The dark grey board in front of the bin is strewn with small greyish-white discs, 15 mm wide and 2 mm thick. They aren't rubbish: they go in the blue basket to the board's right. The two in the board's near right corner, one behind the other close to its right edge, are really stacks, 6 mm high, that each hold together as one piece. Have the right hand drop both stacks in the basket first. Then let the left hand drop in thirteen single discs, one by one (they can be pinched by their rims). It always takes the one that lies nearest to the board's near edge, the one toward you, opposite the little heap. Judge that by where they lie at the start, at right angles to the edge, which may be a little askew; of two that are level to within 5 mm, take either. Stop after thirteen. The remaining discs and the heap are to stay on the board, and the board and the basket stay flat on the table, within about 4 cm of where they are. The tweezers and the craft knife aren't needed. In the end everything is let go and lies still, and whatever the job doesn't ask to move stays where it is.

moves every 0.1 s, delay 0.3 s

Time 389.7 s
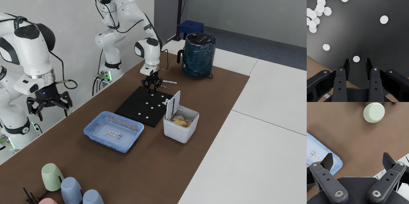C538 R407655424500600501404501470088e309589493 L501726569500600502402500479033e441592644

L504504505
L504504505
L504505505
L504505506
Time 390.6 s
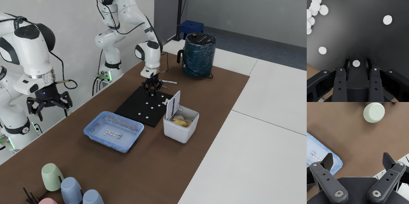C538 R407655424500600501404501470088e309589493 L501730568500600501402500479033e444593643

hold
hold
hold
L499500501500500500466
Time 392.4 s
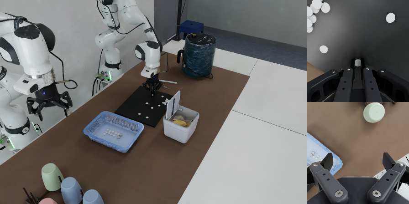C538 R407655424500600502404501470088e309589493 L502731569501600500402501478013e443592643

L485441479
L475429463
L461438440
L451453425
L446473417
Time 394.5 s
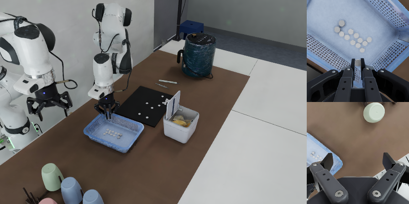C538 R407655424500600502404501470088e309589493 L443712488499600499402499478013e444614606

L502514483
L504503485
L505497487
L505495488
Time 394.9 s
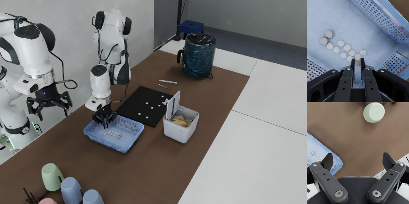C538 R407655424500600502404501470088e309589493 L440724483498600501402498478013e444623599

L504496489
L504497490
L504497491
L503498492
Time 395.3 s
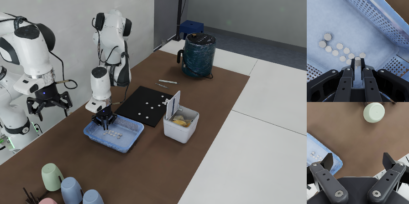C538 R407655424500600502404501470088e309589493 L440724482498600500402498478013e444624598

L502498494
L502498496
L502499498
hold
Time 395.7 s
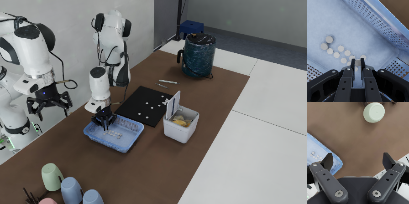C538 R407655424500600502404501470088e309589493 L441723480500600500402500478013e443625597

hold
hold
L499499502
L499499502
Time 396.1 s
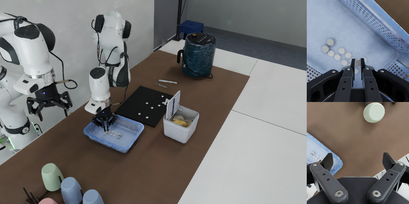C538 R407655424500600502404501470088e309589493 L441723479500600500403500478013e443626596

L499499502
L499499502
L499499502
L499499502
L499496502500501500521
L499492502500501500521
L501479504500501500521
L504466507501500500513
L515459521
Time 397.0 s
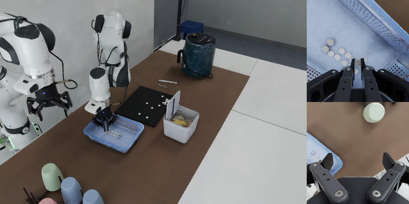C538 R407655424500600502404501470088e309589493 L441723479500600500403500478020e443626596

L525458535
L538470555
L547483573500501503500
L551493586500501504500
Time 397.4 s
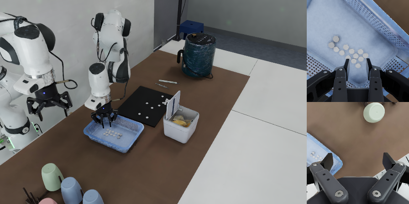C538 R407655424500600502404501470088e309589493 L443716480502600500403502477033e443623599

L552498591499501503500
L551500593
L548500592
L545499588
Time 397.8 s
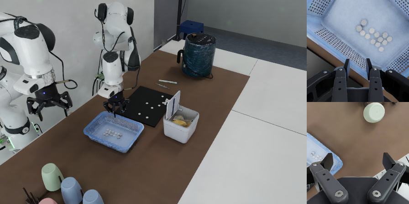C538 R407655424500600502404501470088e309589493 L462710498502600502403502477033e447610612

L544498584
L541499576
L537499569497500501500
L530509557497500501500
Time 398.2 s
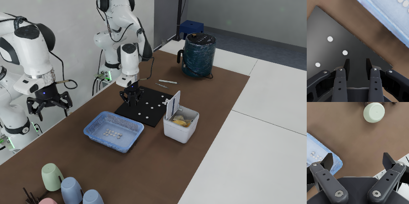C538 R407655424500600502404501470088e309589493 L478710522501600503402502478033e446599627

L524519548497500501500
L516534536497500501500
L510546527497500502500
L505547517497500502500
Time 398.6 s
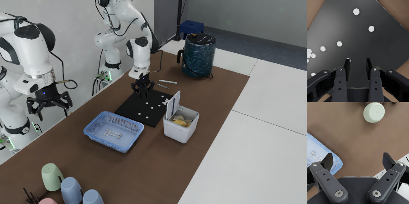C538 R407655424500600502404501470088e309589493 L489711538501600503402502478033e444595636

L504546510497500502500
L503534504497500501500
L504523501
L505513500
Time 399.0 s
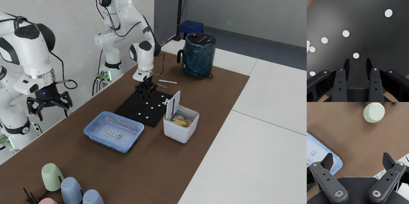C538 R407655424500600502404501470088e309589493 L492722547501600503403501478033e445595636

L505507501
L505504501
L505504501
L505505502
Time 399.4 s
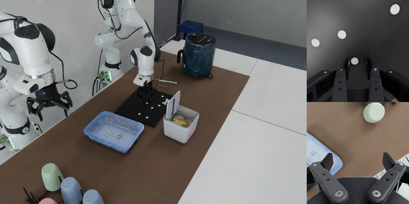C538 R407655424500600502404501470088e309589493 L492729547499600502403500477033e448597634

L505505502
L505505502
L505505502
L505505502
L504505502
L503503501
L502501501
hold
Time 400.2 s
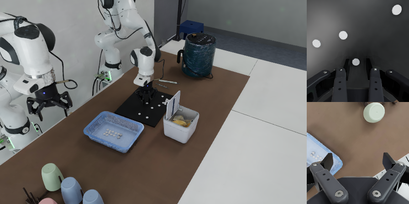C538 R407655424500600502404501470088e309589493 L493730547500600501403500477033e448597634

hold
hold
hold
hold
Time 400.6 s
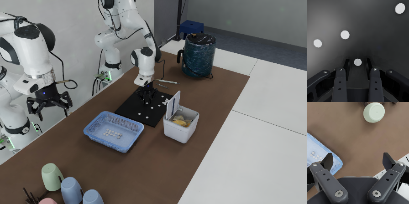C538 R407655424500600502404501470088e309589493 L493731548500600500402500478033e449597634

L499500499500500500466
L499500499500500500466
L499500499500500500467
L498498500500500501481
L498498500500500501487
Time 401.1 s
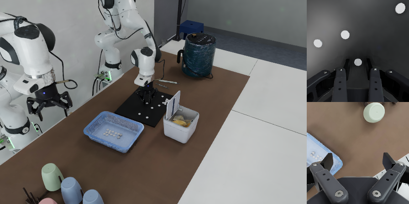C538 R407655424500600502404501470088e309589493 L493731547500600500402500478026e449597634

L498498500500500501487
L498498500500500501487
L498498500
L498498500
L498498500
L498498500
L498494500
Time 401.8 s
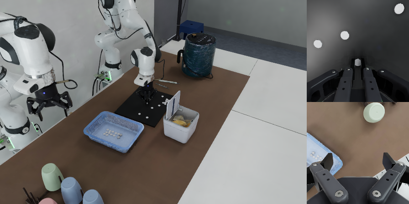C538 R407655424500600502404501470088e309589493 L493731547500600500402500479013e448597634

L498490500
L497473498
L495456495
L487441479
L479433464
L468446445
L459462430
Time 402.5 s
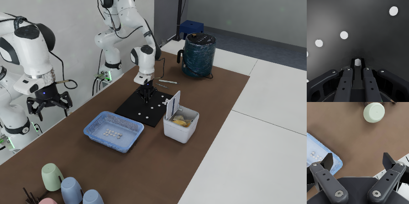C538 R407655424500600502404501470088e309589493 L492725546499600500402499478013e447596635

L454483419
L455498413
L460508410
L463512408502498500490
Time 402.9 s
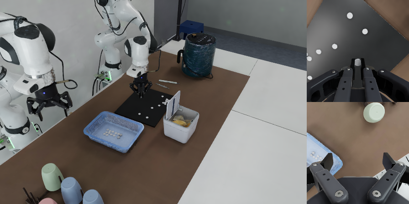C538 R407655424500600502404501470088e309589493 L480707530500600498402499480013e443596634

L467513411502498499490
L469511415502498499490
L473511424502497498490
L477512432502497498490
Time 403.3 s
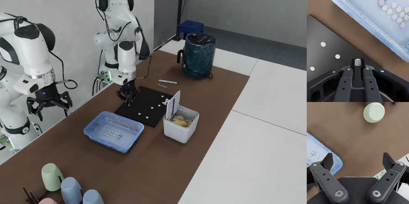C538 R407655424500600502404501470088e309589493 L467707509499600498402498480013e446602623

L484522443502497497490
L489532452502497497490
L495540464501498497490
L498543472501498496490
